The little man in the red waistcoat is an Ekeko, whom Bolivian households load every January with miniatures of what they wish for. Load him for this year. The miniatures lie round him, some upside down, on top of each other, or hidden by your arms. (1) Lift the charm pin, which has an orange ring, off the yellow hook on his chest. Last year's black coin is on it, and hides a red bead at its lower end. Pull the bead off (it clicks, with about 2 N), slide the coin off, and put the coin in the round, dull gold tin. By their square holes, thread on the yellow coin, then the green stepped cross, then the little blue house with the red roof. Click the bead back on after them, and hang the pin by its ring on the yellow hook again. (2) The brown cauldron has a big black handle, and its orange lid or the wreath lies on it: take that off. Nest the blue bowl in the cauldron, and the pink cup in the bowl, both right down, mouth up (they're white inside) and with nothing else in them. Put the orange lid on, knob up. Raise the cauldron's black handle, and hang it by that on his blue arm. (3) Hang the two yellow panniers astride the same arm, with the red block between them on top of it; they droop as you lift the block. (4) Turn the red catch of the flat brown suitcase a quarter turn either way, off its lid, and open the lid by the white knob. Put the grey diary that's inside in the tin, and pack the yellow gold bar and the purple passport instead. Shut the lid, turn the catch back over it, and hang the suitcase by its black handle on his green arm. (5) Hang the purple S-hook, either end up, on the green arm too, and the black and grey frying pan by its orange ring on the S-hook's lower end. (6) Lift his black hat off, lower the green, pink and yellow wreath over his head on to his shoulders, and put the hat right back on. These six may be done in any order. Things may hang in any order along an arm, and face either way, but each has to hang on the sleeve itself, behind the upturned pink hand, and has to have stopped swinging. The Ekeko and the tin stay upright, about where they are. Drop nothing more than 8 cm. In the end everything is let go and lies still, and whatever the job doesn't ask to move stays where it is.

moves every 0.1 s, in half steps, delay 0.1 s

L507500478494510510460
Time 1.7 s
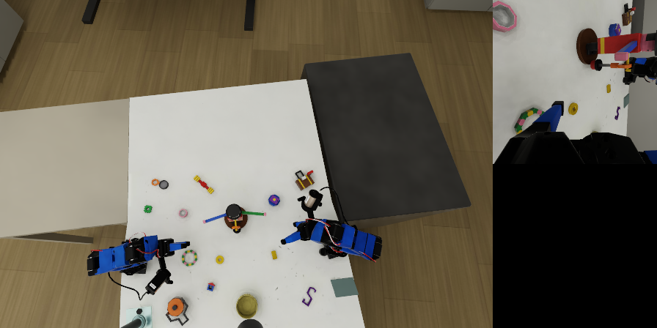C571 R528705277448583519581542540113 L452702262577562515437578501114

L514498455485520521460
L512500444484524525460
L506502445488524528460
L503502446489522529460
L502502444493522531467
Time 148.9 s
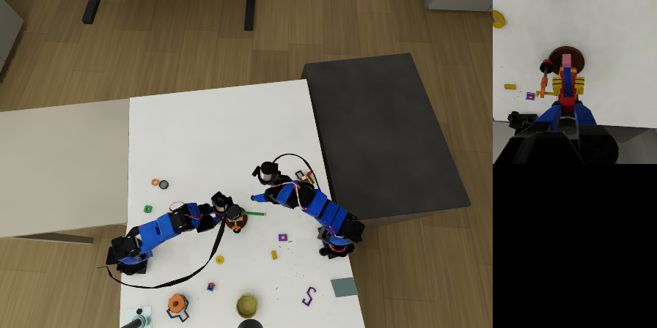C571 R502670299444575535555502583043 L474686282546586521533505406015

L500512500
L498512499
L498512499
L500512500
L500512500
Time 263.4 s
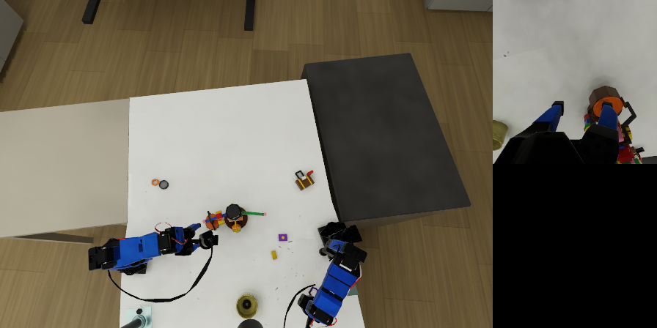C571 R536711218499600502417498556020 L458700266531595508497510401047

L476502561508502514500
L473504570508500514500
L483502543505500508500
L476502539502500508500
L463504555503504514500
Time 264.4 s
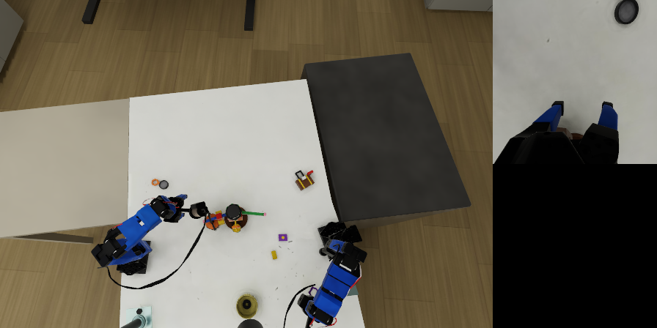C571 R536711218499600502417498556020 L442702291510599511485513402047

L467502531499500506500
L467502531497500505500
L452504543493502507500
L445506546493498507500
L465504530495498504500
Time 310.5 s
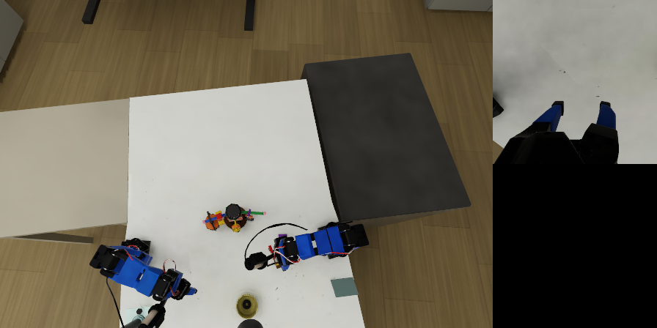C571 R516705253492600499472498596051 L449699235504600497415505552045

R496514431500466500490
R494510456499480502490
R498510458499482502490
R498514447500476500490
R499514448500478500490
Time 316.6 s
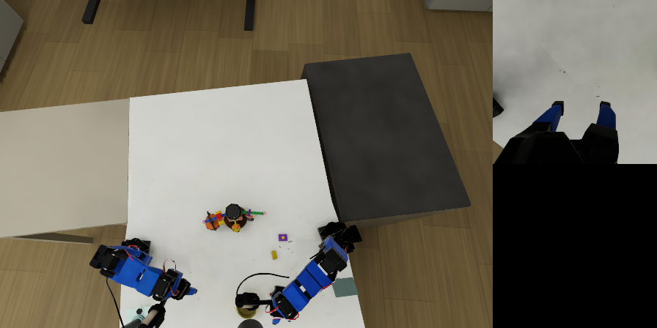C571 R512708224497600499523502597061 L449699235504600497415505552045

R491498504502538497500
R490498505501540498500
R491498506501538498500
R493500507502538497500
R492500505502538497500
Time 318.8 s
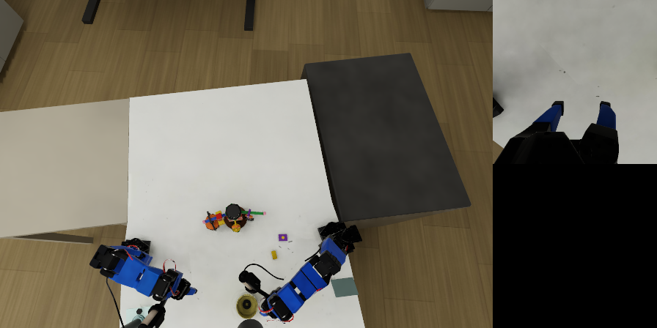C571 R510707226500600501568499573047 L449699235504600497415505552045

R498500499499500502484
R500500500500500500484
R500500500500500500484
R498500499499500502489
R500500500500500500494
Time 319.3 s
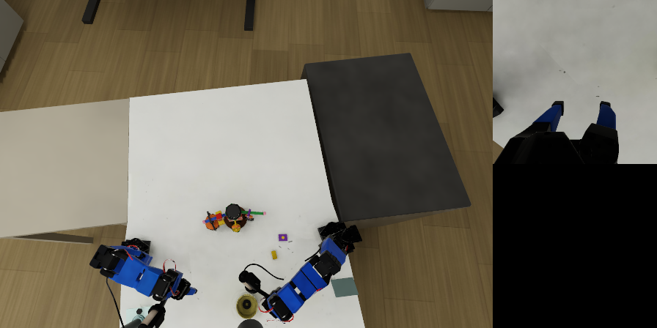C571 R510707226500600501568499573018 L449699235504600497415505552045

hold
hold
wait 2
R504514498
R505524496
R508524495
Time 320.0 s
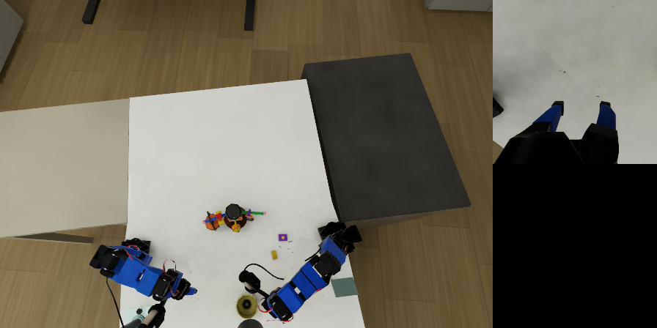C571 R509709225499600500569500572017 L449699235504600497415505552045

R506518494
R505516496
R504518498
R504518500
R506518499
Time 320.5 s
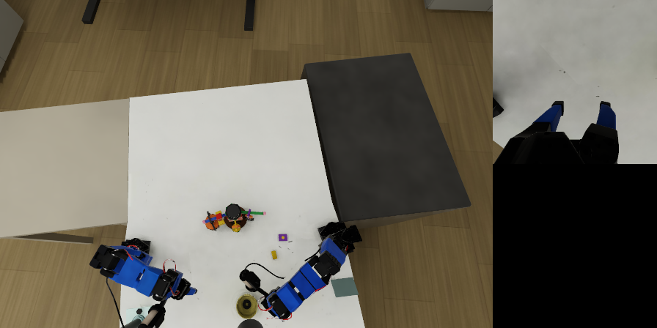C571 R509713225499600500570501572017 L449699235504600497415505552045

R504516498
R504508498
R504504498
R504502498
R504502498
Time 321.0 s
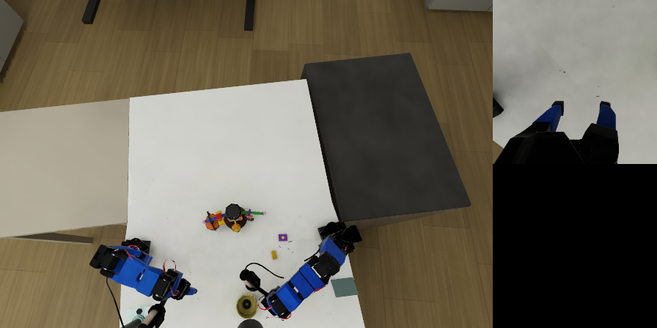C571 R509715226499600500570501572017 L449699235504600497415505552045

R504504498
R504502498
R504502498
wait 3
R497498498500496500495
R496496495500494500495
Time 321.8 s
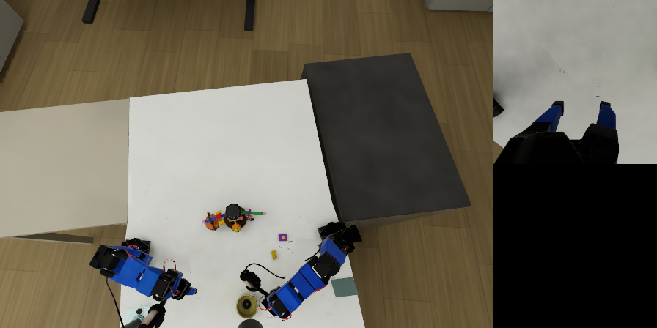C571 R510715225500600500569500572016 L449699235504600497415505552045

R496496495499496502492
R497494498499498502493
R500496500500498500494
R498498499500498500495
R498498499500498500495
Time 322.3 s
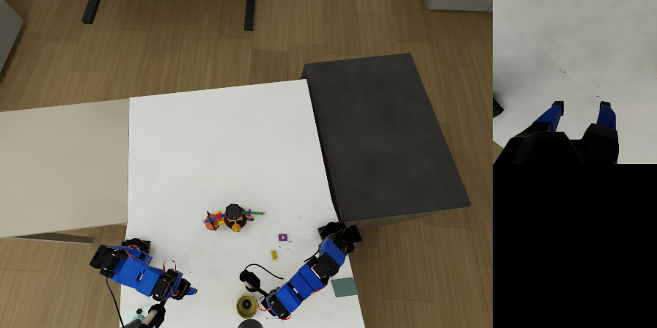C571 R510716225500600501569499572007 L449699235504600497415505552045

R500498500500498500495
R502506501500506500505
R502514504501514498500
R497510505500526500500
R492506509500536500500
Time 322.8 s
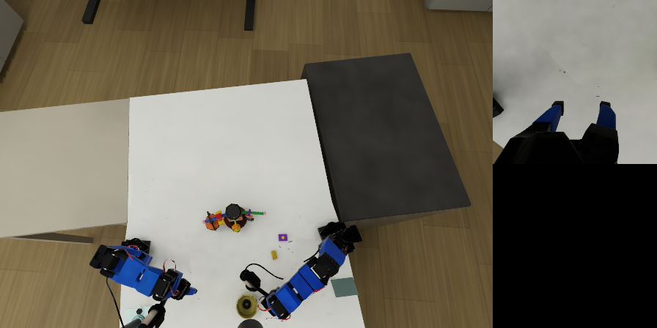C571 R510716225500600500575500566007 L449699235504600497415505552045

R493506507500538500500
R496508507500538500500
R495504504499538502500
R493500503498536503500
R495502504499536502500
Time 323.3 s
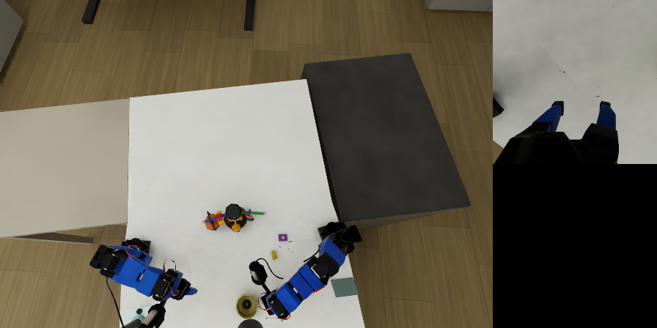C571 R510716226500600500590501543007 L449699235504600497415505552045

R497502505500538500500
R497502508500540500500
R497504508500538500500
R499504506500538500500
R499502506500538500500
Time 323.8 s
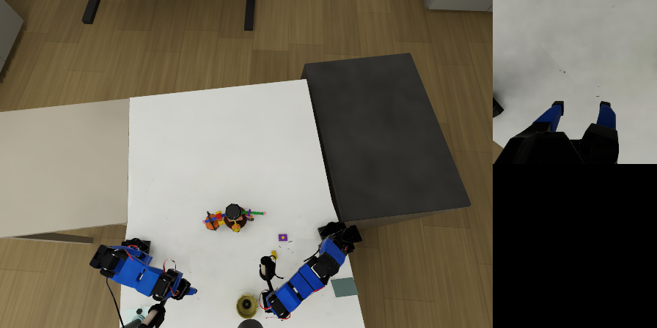C571 R510715227499600499599501511007 L449699235504600497415505552045

R497502508500538500500
R497502508500538500500
R499504506500538500500
R499502506500540500500
R500502507500538500500
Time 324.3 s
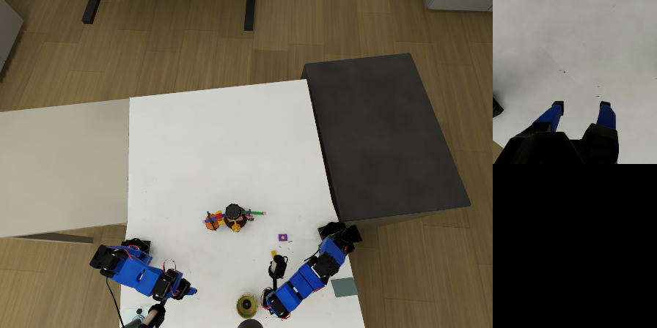C571 R511716228499600499597501474007 L449699235504600497415505552045

R500504507500538500500
R500502507500538500500
R499502506499538502500
R497502505499524502500
R497504505500508500500
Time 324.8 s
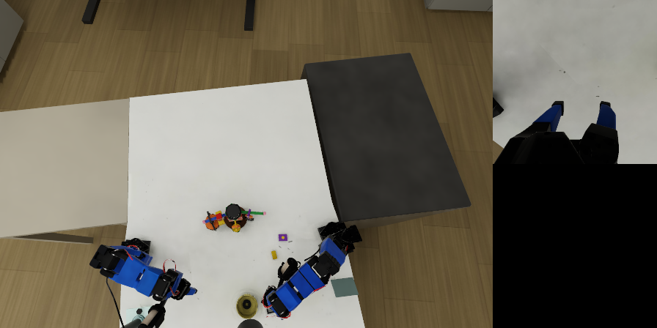C571 R512716228499600498586500449007 L449699235504600497415505552045

R498502503
R498502503
R498502503
R498502503
R498502503
R498502503
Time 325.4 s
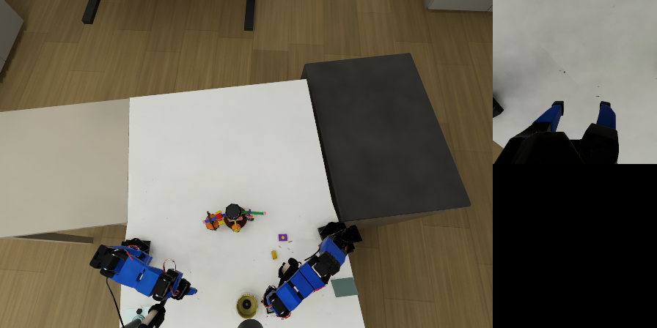C571 R512716228499600498585500448007 L449699235504600497415505552045

R498502503
hold
hold
hold
hold
R500502500500500500516
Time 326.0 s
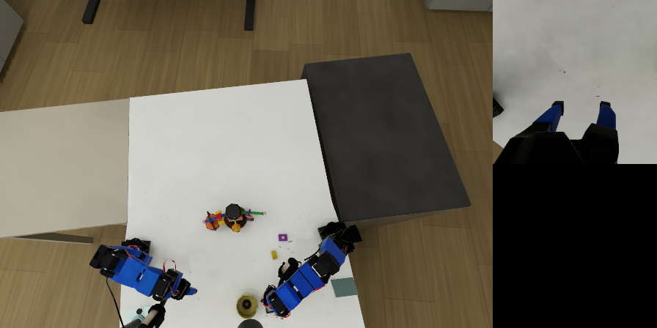C571 R512716228498600498585500447007 L449699235504600497415505552045

R500502500500500500516
R502500501501500498511
hold
hold
hold
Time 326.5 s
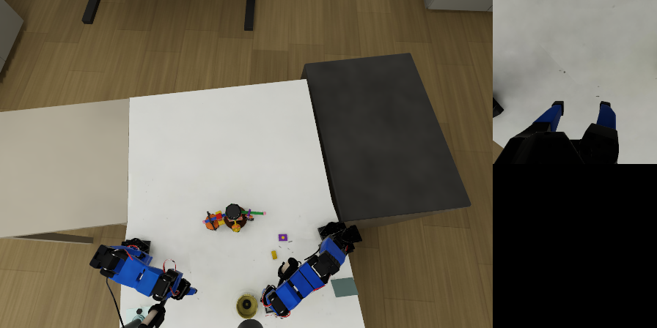C571 R512716228498600498585501447021 L449699235504600497415505552045

hold
R503486495500498500500
R505470489499494502500
R517458484499502502500
R525450483500510500500
R525462478499510502500
R520480479498508503500
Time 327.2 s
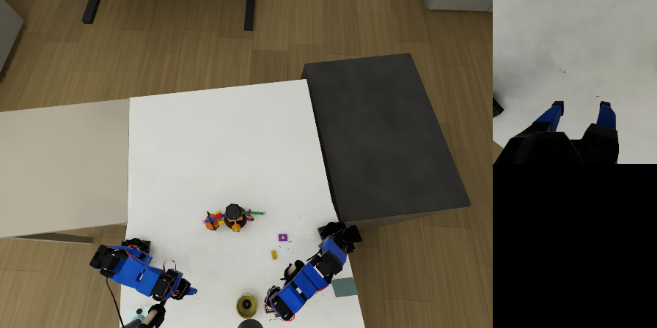C571 R517710228503600502580499439021 L449699235504600497415505552045

R516488482498504503500
R514488485498504503500
R516490486498504503500
R517488484498504503500
R517490484499502502500
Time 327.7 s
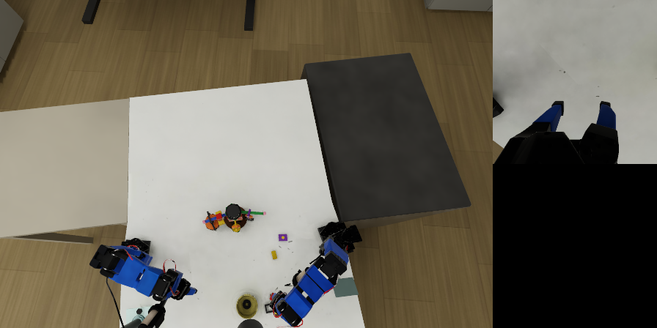C571 R519708225501600500574500433021 L449699235504600497415505552045

R510490487
R505492492
R504492493
R504492493
R504492493
R504492493
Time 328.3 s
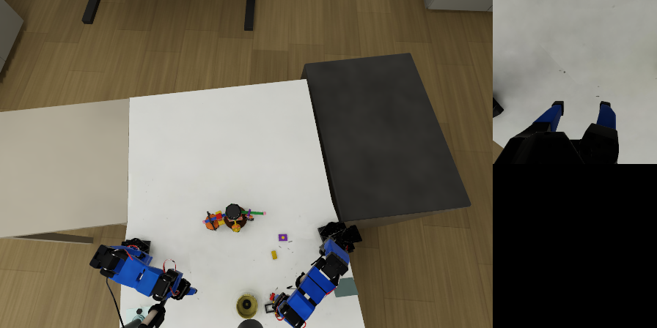C571 R521707224501600501574500433021 L449699235504600497415505552045

R503496495
R502498497
hold
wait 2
R484500507499490502495
R474502512499480502495
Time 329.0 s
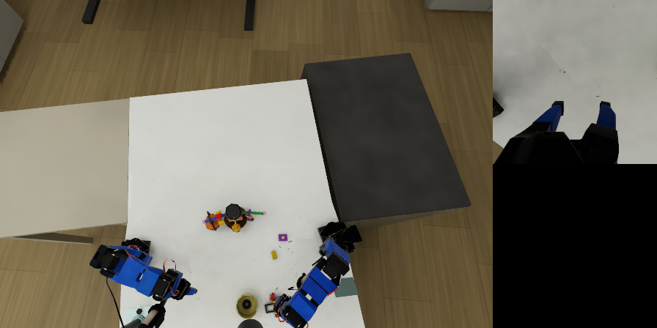C571 R521707224501600500576500435021 L449699235504600497415505552045

R473506516500480500500
R477504514500488500500
R482502510500488500500
R482502510500486500500
R484502511501488498500
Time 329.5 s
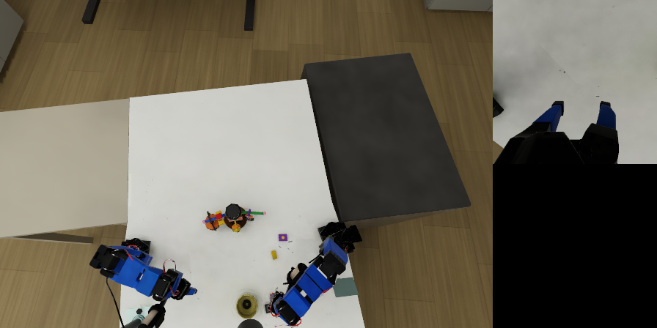C571 R516707226499600499585500447017 L449699235504600497415505552045

R484504511501488498500
R482504510500488500500
R482502510500490500500
R488502509
R494502506
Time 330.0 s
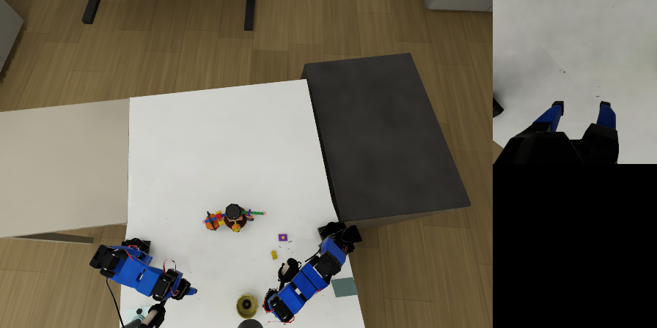C571 R513707227500600499590500456017 L449699235504600497415505552045

R497502505
R497502505
R497502505
R497502505
R496502502
hold
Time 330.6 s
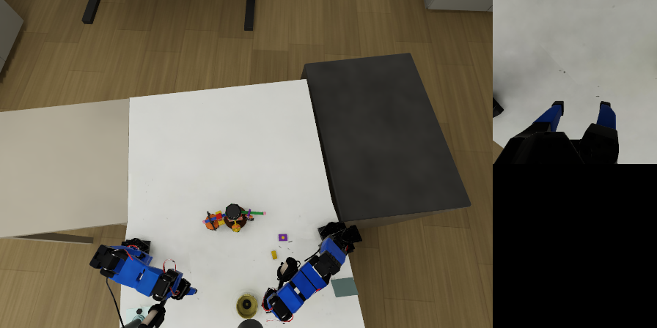C571 R512707228500600499590500456017 L449699235504600497415505552045

hold
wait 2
R500514500
R502524501500502500500
R503524502500504500500
R503518502
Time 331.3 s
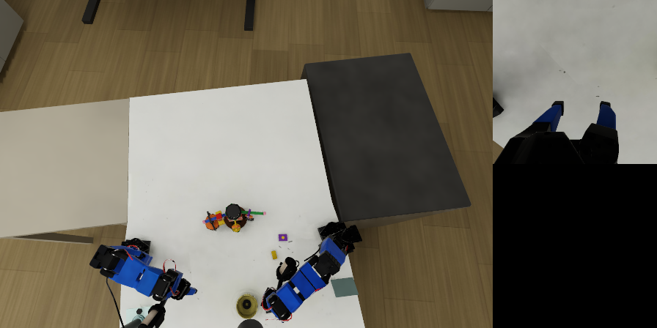C571 R512710228499600499590500456017 L449699235504600497415505552045

R502514501
R500514500
R500514500
R500514500
R502514501
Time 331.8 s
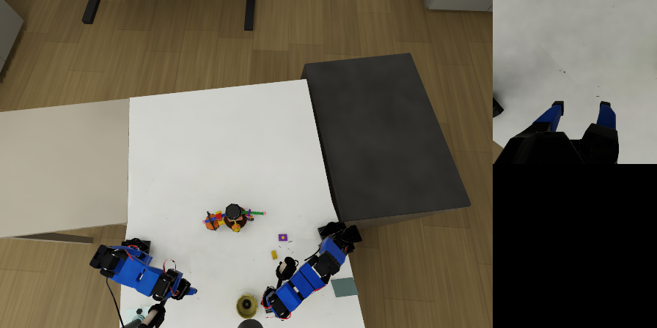C571 R512714228499600498590500456017 L449699235504600497415505552045

R502508501
hold
hold
hold
R497500501500502500492
R494496499500504500492
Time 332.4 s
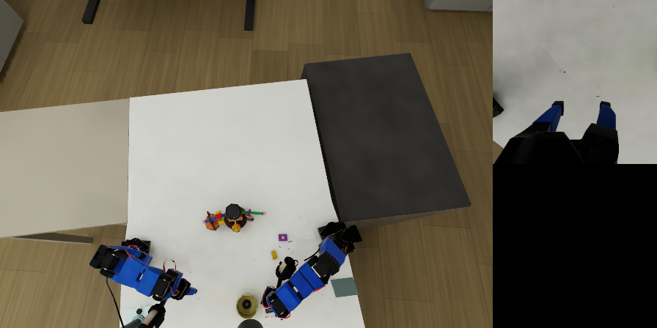C571 R512715228499600499590500456015 L449699235504600497415505552045

R496496500500502500489
R498496499499502502491
R500498500500502500493
R500500500500502500495
R498498499499502502495
hold
R502506501
R502512501
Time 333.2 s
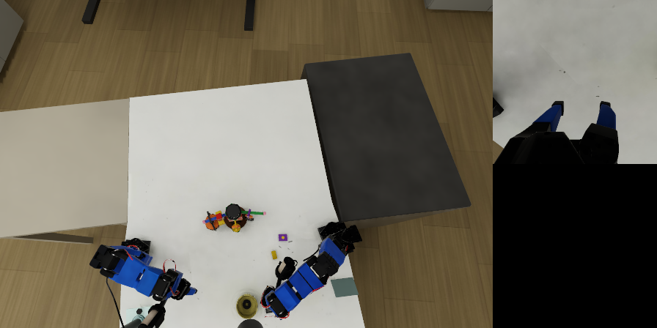C571 R511715228499600499589500455007 L449699235504600497415505552045

R502512501501500498493
R500508500500506500493
R498506499499512502493
R501508503500522500493
R501506503500532500493
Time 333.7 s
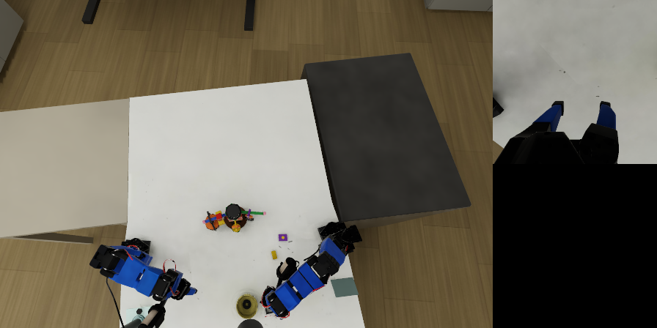C571 R511715228498600498586501449007 L449699235504600497415505552045

R502506504500534500493
R502508504500534500493
R502508504500532500493
R502506504500532500493
R502506504500534500493
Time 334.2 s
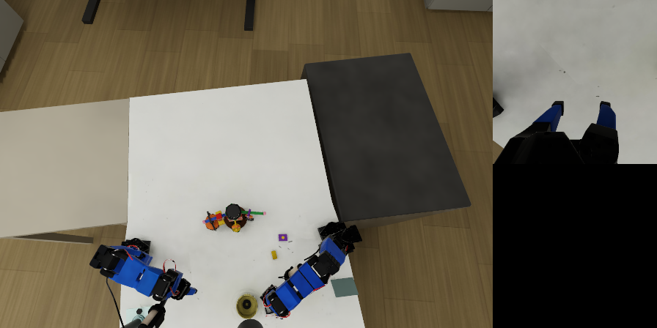C571 R513715228497600497563500423007 L449699235504600497415505552045

R502508504501534498493
R504508505501534498493
R504506505500534500493
R502506504500534500493
R503506502501534498493
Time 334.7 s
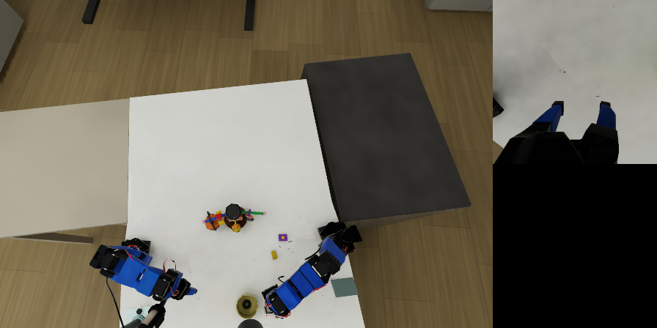C571 R513715227497600497538498408007 L449699235504600497415505552045

R502506501500518500493
R501506503
R501506503
R501506503
R501506503
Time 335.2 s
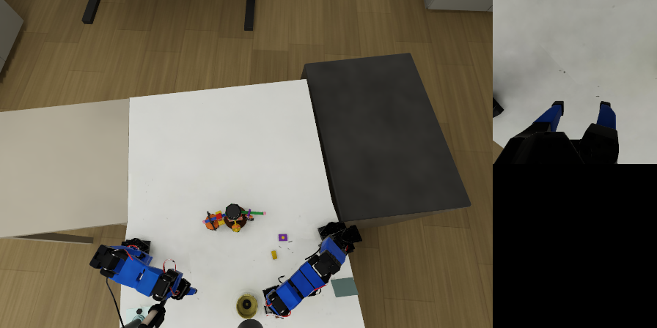C571 R514715227496600497528498404007 L449699235504600497415505552045

R501508503
R501506503
R501506503
R502504501
R502504501
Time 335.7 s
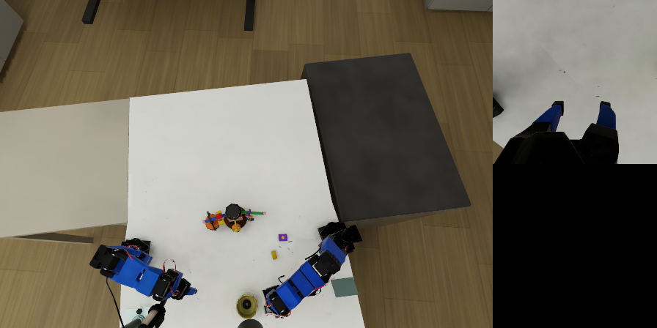C571 R514715227496600496527498404007 L449699235504600497415505552045

hold
R499502502501502498516
R500502500501500498516
R502502501501500498513
hold
hold
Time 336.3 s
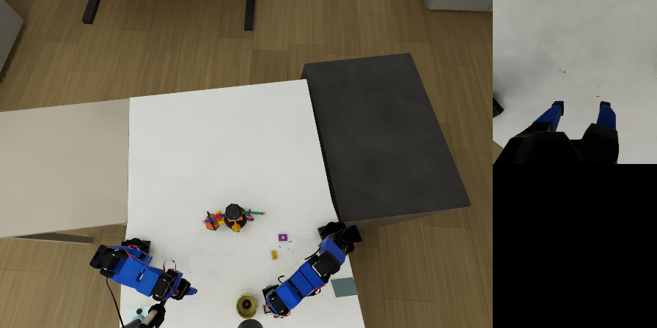C571 R513716227496600496527498404021 L449699235504600497415505552045

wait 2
R501488494499498502500
R503476488498496503500
R501454491
R496434495497500505500
R499450478492504509500
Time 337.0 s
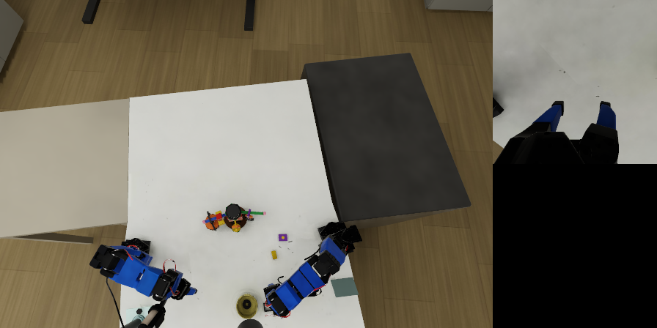C571 R515712229502600501527500404022 L449699235504600497415505552045

R505472465491506511500
R508482465493504507500
R508482468494500506500
R508484472494500506500
R509484475494500506500
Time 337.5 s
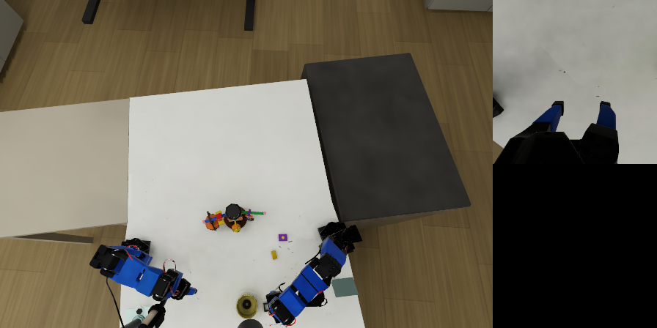C571 R516709224498600498521498402022 L449699235504600497415505552045

R508484476494500506500
R505484477494500506500
R508484476494500506500
R507486481494500506500
R504486486495498504500
